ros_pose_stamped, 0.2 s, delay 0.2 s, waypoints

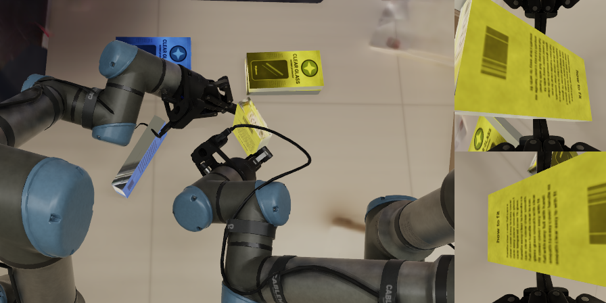R 322 -148 97, 54 -49 -69, 35 -61 71, 0. L 430 -88 98, -11 -78 -61, -36 61 -71, 0. Camera 1 -1 1236, 28 -6 -96, -1 -100 6
right_pose: {position: {x: 0.3224, y: -0.1477, z: 0.0973}, orientation: {x: 0.875, y: 0.279, z: 0.199, w: 0.341}}
right_gripper: {position: 0.0003}
left_pose: {position: {x: 0.4296, y: -0.0882, z: 0.0982}, orientation: {x: 0.141, y: -0.887, z: 0.420, w: 0.128}}
left_gripper: {position: 0.0004}

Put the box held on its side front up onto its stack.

right_pose: {position: {x: 0.3179, y: -0.1510, z: 0.0970}, orientation: {x: 0.877, y: 0.278, z: 0.197, w: 0.340}}
left_pose: {position: {x: 0.4342, y: -0.0855, z: 0.0971}, orientation: {x: 0.141, y: -0.888, z: 0.418, w: 0.128}}
left_gripper: {position: 0.0000}
